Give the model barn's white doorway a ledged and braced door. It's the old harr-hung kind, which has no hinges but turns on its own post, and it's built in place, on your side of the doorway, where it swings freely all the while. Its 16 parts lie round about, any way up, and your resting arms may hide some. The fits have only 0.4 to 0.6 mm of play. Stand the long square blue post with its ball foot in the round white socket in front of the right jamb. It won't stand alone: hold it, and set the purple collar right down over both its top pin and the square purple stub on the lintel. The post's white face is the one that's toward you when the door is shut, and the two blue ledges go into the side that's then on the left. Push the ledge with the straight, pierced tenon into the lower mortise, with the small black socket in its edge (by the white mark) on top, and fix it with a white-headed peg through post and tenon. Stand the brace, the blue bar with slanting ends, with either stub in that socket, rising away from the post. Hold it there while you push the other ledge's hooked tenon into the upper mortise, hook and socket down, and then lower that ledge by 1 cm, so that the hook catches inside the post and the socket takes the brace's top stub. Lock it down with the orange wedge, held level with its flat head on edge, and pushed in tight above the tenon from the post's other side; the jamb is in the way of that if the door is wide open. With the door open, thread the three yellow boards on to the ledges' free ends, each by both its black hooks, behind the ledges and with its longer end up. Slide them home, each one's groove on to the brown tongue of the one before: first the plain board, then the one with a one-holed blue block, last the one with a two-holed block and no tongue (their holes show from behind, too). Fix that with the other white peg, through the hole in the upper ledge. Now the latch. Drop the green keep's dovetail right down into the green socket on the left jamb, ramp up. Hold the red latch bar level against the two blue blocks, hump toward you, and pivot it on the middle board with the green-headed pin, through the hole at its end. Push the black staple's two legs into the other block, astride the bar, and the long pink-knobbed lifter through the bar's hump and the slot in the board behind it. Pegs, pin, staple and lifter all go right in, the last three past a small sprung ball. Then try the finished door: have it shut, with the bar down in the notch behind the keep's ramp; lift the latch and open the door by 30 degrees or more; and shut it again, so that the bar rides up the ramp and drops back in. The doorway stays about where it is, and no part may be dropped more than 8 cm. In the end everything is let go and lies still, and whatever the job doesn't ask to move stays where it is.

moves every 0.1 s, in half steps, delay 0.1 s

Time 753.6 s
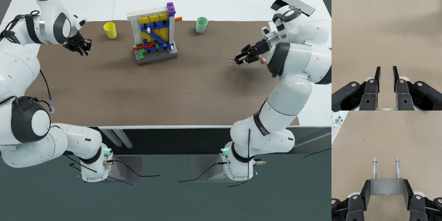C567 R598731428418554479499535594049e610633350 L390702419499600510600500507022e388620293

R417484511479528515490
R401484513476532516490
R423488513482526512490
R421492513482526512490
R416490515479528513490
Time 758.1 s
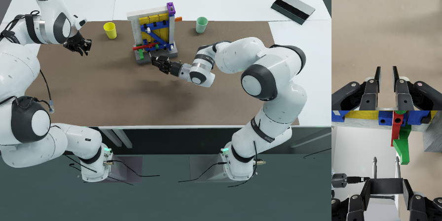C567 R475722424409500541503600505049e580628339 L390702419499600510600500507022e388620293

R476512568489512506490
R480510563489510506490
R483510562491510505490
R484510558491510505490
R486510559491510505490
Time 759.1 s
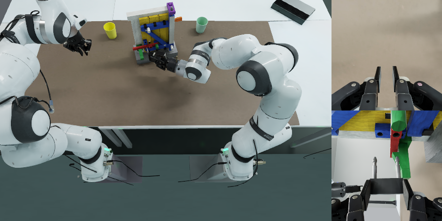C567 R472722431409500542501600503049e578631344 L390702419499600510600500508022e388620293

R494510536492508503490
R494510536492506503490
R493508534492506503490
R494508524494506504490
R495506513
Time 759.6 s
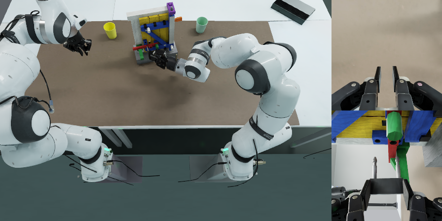C567 R472723436411500545500600500049e578632346 L390702419499600510600500508022e388620293

R497504503
hold
R502494496
R503492497
R503492497
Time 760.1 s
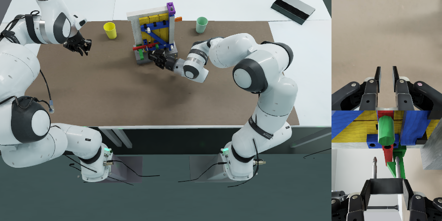C567 R471724436411500546500600499049e577633348 L390702419499600510600500508022e388620293

R503492497
R503494497
R504494495
R504494495
R504494495
R504496495
R504498495
R504500495
R504502495
R504502495
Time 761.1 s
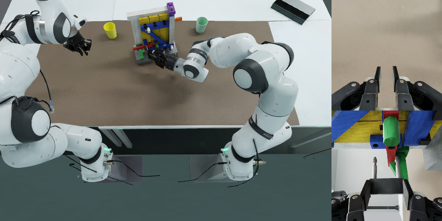C567 R471723436411500546499600500049e577633347 L390702419499600510600500508022e388620293

R503502497
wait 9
R498500506
R498500510
R496500516
R494502519503502499490
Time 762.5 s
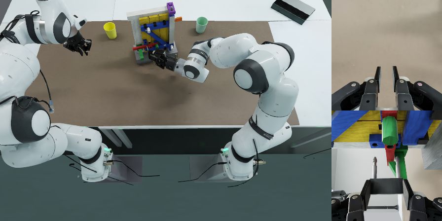C567 R472723436411500546500600499049e577632347 L390702419499600510600500508022e388620293

R492500520
R490502524
R488502523
R487506525
R487508527
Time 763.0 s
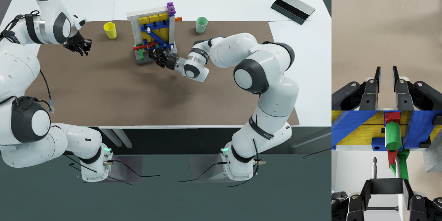C567 R472722438411499546499600500049e577632347 L390702419499600510600500508022e388620293

R487510527
R486512524
R484516522
R486518518
R486518518
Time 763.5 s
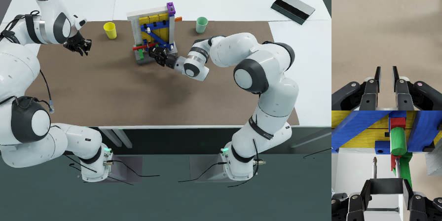C567 R472721439412499547499600501049e577633347 L390702419499600510600500508022e388620293

R486518518
R486518518
R485516515
R487514510
R491510511
R495504511
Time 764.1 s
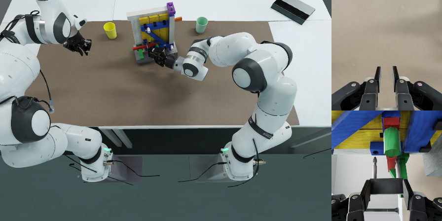C567 R471723440412500547500600500049e577634348 L390702419499600510600500508022e388620293

hold
R501498492
R504498491
R504498491
R504498491
R504498491
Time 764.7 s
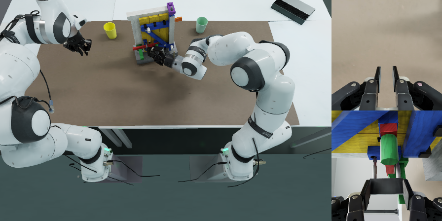C567 R470724442412500547500600500049e576635350 L390702419499600510600500508022e388620293

R506498492
R505498493
R505498493
R505496493
R504496495
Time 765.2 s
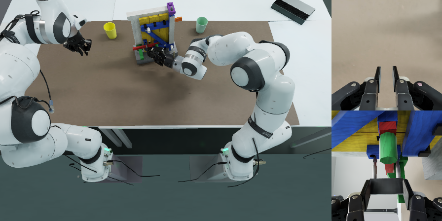C567 R469724442411500546500600501049e576635350 L390702419499600509600500508022e388620293

R504494495
R503492497
R503490497
R503490499
R502492501
R499494502
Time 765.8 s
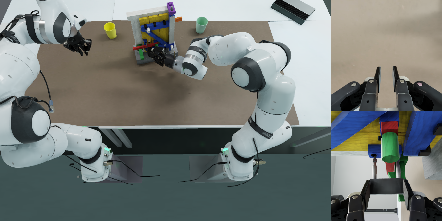C567 R470723441411500546501600501049e576635350 L390702419499600509600500508022e388620293

R499496502
R498496504
R498498504
R498498504
hold
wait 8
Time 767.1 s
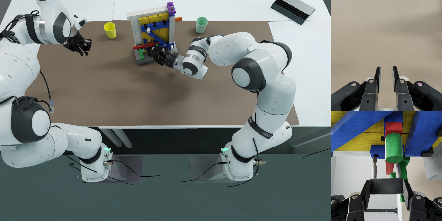C567 R470722441411500546501600501049e577634349 L390702419499600509600500508022e388620293

hold
hold
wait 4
R497502503
R497502507
R495502511
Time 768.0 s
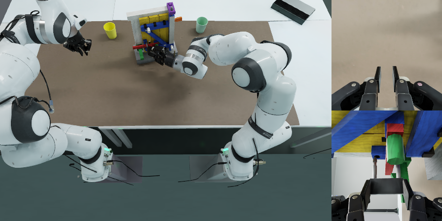C567 R470722442411500546500600501049e577634349 L390702419499600509600500508022e388620293

R495504513
R496504514
R496504514
R497504512
R497504512
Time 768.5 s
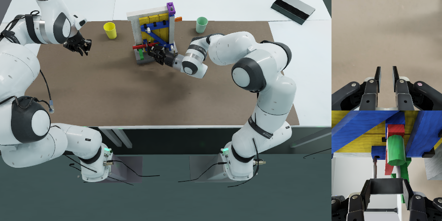C567 R470722442411501546501600500049e577634349 L390702419499600509600500508022e388620293

R497504512
R497502512
R497502512
R498502510
R499500508
R500498504
hold
